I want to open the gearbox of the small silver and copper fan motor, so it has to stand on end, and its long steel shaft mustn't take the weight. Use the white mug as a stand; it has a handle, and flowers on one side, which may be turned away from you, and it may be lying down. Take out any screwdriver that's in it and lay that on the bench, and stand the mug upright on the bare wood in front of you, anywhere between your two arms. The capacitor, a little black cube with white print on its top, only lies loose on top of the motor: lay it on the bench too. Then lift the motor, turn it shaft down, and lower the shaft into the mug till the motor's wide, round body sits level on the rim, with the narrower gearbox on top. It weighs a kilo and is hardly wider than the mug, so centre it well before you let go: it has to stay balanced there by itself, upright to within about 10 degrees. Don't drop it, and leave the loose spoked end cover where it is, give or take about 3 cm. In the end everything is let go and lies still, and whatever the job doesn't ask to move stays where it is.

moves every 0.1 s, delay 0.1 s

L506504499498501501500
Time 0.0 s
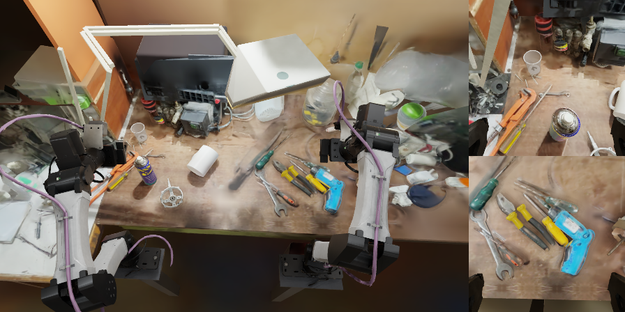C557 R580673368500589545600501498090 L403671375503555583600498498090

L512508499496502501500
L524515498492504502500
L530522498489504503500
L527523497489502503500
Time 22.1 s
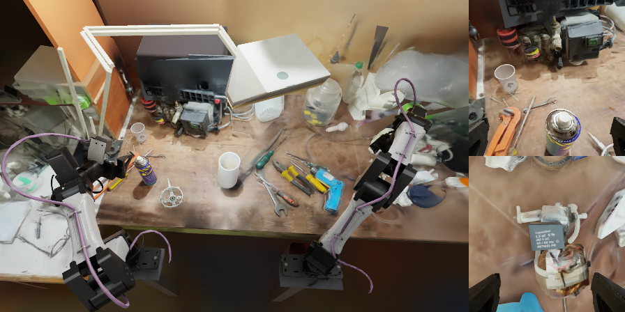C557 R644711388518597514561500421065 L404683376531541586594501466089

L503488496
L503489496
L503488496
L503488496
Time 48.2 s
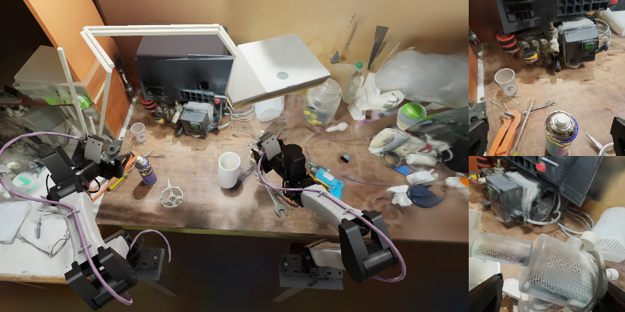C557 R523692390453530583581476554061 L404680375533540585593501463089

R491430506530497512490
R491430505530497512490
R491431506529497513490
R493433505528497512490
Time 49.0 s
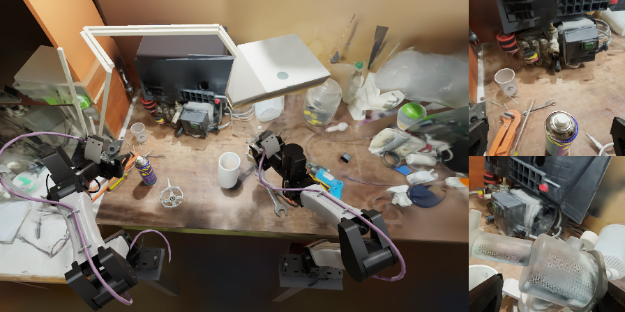C557 R520687391449521583579474555061 L404680375533540585593501463089

R500454504519501508490
R501459503517501508490
R501463503515501507490
R501468502513501506490
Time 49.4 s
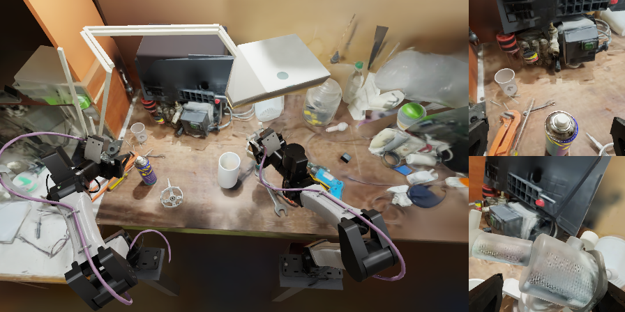C557 R520682392448513585580473553061 L404680375533540585593501463089

R500473501511501505490
R501477501509501504490
R501478501509501504490
R501479501509500504490
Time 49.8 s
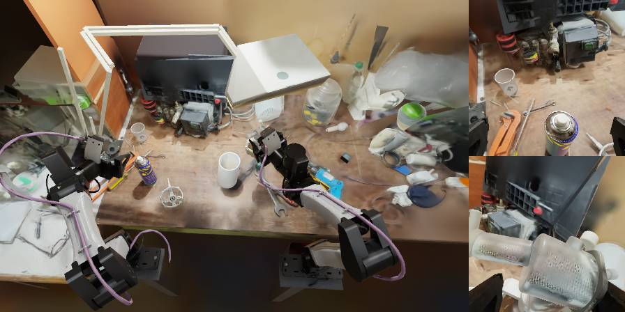C557 R520680392448510585581472552061 L404680375533540585593501463089

R500479501509500504490
R500479501509500504490
R500479501509500504490
R500480501508500503490
R500480501508500503490
R500480500508500503490
R500480500508500503490
R500480500508500503490
R500480500508500503490
R500480500508500504490
R500480500508500504490
R500480500508500504490
R500480500508500503490
R499477499510500505490
R499473497512500506490
R496465493517500508490
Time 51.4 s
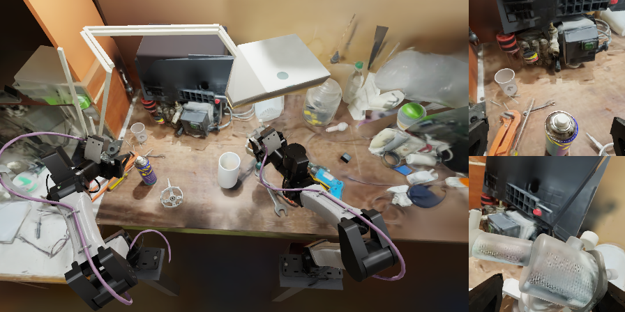C557 R520679392448509585581472552061 L404680375533540585593501463089

R493459489520500510490
R484461488519500511490
R477467489517500510490
R469476492512501509490
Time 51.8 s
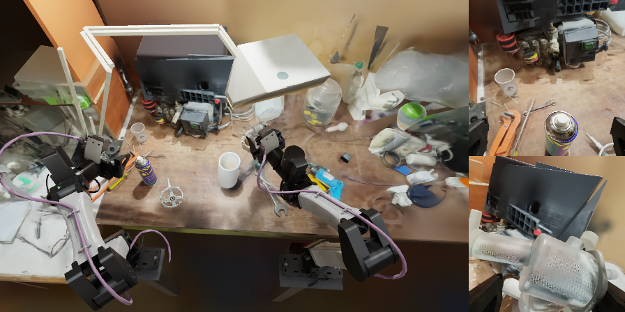C557 R517673390447499585581470550061 L404680375533540585593501463089

R465484496508502507490
R465485500506504507490
R466478503507505507490
R477469504509505509490
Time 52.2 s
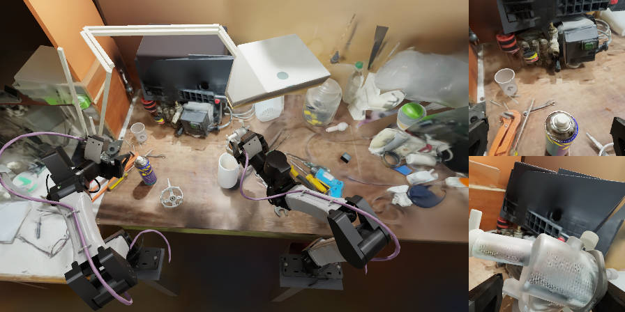C557 R503675387444497583580470553061 L404680375533540585593501463089

R486464504510506510490
R497469503511505510490
R503476504510505509490
R506493503509504508490
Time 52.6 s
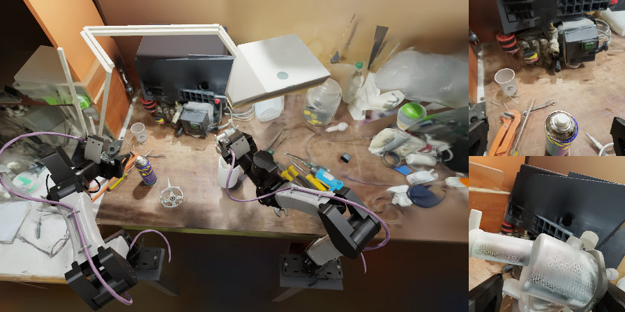C557 R494675388445496583580471552061 L404680375533540585593501463089

R505508502508503507490
R505520499507502506490
R506530497506502505490
R507527496505502504490
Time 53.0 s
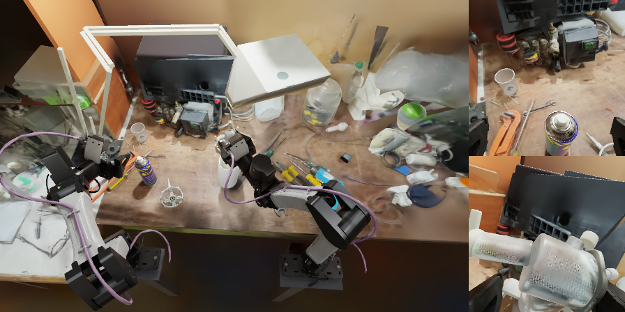C557 R494681389447493584582471550061 L404680375533540585593501464089

R507518496506501505490
R508504495507501505490
R507495495507501506490
R506493495506501505490
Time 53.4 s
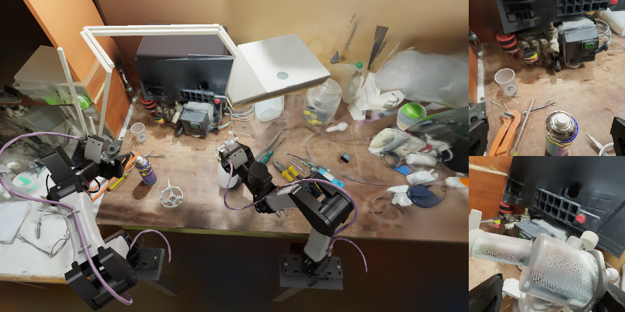C557 R494694390447498585581470550061 L404680375533540585593501464089

R506497496504501503490
R506500496503501502490
R506504496501501501490
R505506496500501500490
